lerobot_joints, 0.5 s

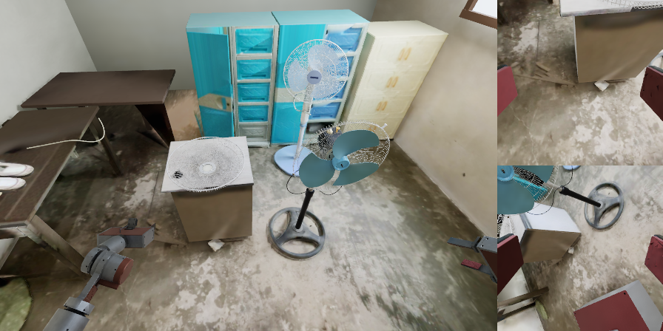R joints 71 -37 -70 -85 92 52 14, 385 -641 312, 66 30 -69, -44 -59 -68, 84. L joints -81 -89 104 -100 17 46 -20, 551 420 195, 74 1 -68, 0 -100 -2, 84. Torso joints 196. Base. Camera 62 3 1010, 71 0 -70, -1 -100 0
{"right_j1.pos": 70.9, "right_j2.pos": -37.1, "right_j3.pos": -69.7, "right_j4.pos": -85.2, "right_j5.pos": 92.0, "right_j6.pos": 52.1, "right_j7.pos": 14.1, "right_grip.pos": 100, "left_j1.pos": -80.8, "left_j2.pos": -89.1, "left_j3.pos": 103.8, "left_j4.pos": -100.3, "left_j5.pos": 16.6, "left_j6.pos": 45.6, "left_j7.pos": -19.6, "left_grip.pos": 100, "t1.pos": 196.0, "forward.pos": 0.0, "left.pos": 0.0, "turn_left.pos": 0.0}

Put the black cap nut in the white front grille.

{"right_j1.pos": 71.0, "right_j2.pos": -37.1, "right_j3.pos": -69.7, "right_j4.pos": -85.1, "right_j5.pos": 91.9, "right_j6.pos": 52.1, "right_j7.pos": 14.1, "right_grip.pos": 100, "left_j1.pos": -80.8, "left_j2.pos": -89.1, "left_j3.pos": 103.8, "left_j4.pos": -100.3, "left_j5.pos": 16.6, "left_j6.pos": 45.6, "left_j7.pos": -19.6, "left_grip.pos": 100, "t1.pos": 196.0, "forward.pos": 23.1, "left.pos": 9.2, "turn_left.pos": -0.4}
